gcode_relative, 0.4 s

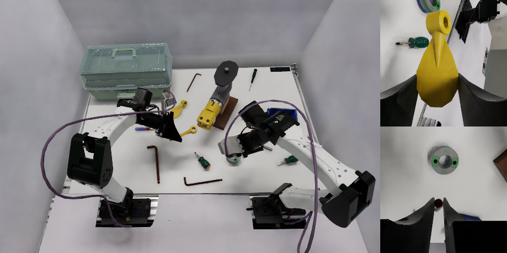R 182 -167 164, 6 34 -94, 93 32 18, 11. L 233 88 167, -11 -90 -42, -52 -31 79, 52. Camera -167 25 946, 50 2 -87, -1 -100 -2

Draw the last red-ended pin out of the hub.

T1 G91 G1 X-15.4 Y-21.6 Z-23.5 A-8.4 B-1.4 C6.8 S0.0
T2 G91 G1 X-1.3 Y48.9 Z-11.0 A6.3 B-8.1 C0.8 S11.3
